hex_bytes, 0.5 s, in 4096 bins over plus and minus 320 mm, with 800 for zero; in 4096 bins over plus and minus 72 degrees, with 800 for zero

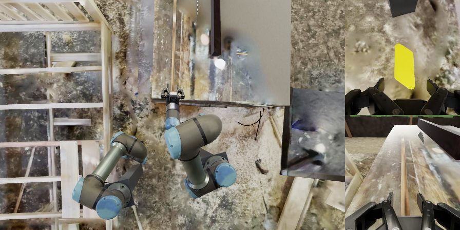R 34 1361 269, 2 59 81, 100 1 -3, 52. L -294 2193 -109, -1 99 -11, -100 -1 5, 88. Camera 1390, 2 100 7, 100 -2 0

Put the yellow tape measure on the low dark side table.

8EB8016BC80080080066F8057F99687F682A7EF000
